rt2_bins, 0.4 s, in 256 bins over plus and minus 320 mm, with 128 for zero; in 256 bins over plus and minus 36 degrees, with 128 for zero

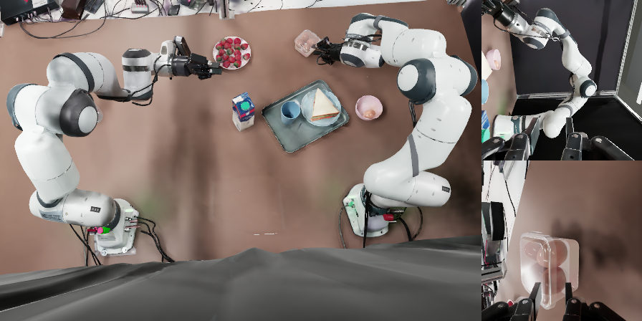R 709 -395 63, 58 54 -61, -45 -41 -79, 30. L 480 56 316, -23 -96 15, 4 15 99, 35. Camera -143 3 1304, 26 -1 -97, -6 -100 -1

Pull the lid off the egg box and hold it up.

0 131 131 128 128 128 128 169 128 128 128 128 128 128 154
